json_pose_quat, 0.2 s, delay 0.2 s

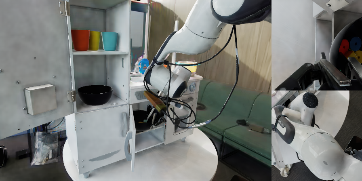R 592 -106 232, 34 20 -92, 94 -17 31, 28. Camera 50 485 642, 72 -64 -27, -66 -75 3
{"arm": {"position": [0.592, -0.106, 0.232], "rotation": [0.036, 0.739, 0.643, 0.198], "gripper": 0.028}}

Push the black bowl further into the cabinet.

{"arm": {"position": [0.601, -0.111, 0.231], "rotation": [0.088, 0.723, 0.642, 0.239], "gripper": 0.029}}
